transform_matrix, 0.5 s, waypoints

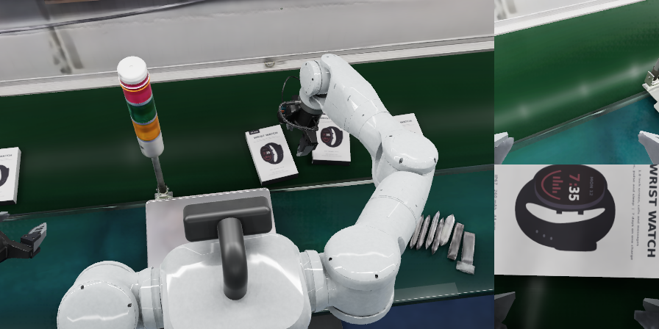R 526 -217 51, 1 22 -98, 99 15 4, 79. L 254 401 258, 74 -33 -59, -41 -91 -1, 79. Camera -307 17 1288, 53 -7 -85, -12 -99 0
right matrix: -0.151 0.988 0.006 0.526 0.966 0.146 0.215 -0.217 0.212 0.038 -0.977 0.051; gripper: 0.079
left matrix: 0.533 -0.406 0.742 0.254 -0.242 -0.914 -0.326 0.401 0.811 -0.006 -0.585 0.258; gripper: 0.079

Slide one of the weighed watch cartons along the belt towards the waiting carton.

right matrix: -0.150 0.989 0.002 0.520 0.966 0.147 0.215 -0.206 0.212 0.034 -0.977 0.024
